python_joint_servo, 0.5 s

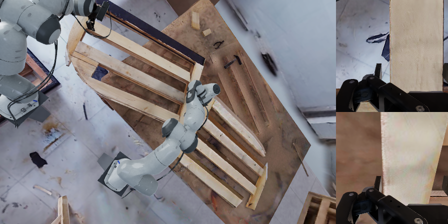R joints 0 51 -7 -74 12 132 -29, 784 -447 80, 15 4 -99, -31 95 0, 88. L joints 8 29 -3 -112 -30 141 -78, 635 394 80, 10 -32 -94, -95 -31 0, 88. Camera -12 8 1405, 36 -26 -90, 55 -72 43
right.servo_j([0.000, 0.890, -0.130, -1.292, 0.208, 2.309, -0.503])
right.gripper.move(0.088)
left.servo_j([0.147, 0.508, -0.054, -1.950, -0.523, 2.466, -1.357])
left.gripper.move(0.088)

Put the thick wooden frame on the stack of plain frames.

right.servo_j([-0.008, 0.867, -0.128, -1.328, 0.206, 2.321, -0.511])
left.servo_j([0.141, 0.488, -0.068, -1.985, -0.531, 2.488, -1.364])
